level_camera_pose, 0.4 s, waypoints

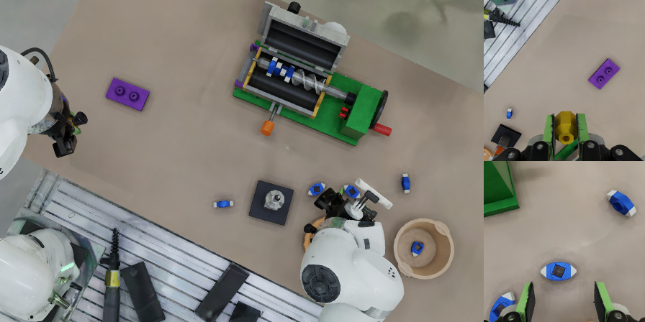R 244 1268 55, 34 83 45, 80 0 -60, 58. L -294 981 174, 0 100 0, -31 0 95, 23. Camera 1325, 0 99 11, 100 0 0
R561817264534583545580500440058 L427745294500600500469500595023

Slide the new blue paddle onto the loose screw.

R559818265536581546579500439058 L427745294500600500468500595000
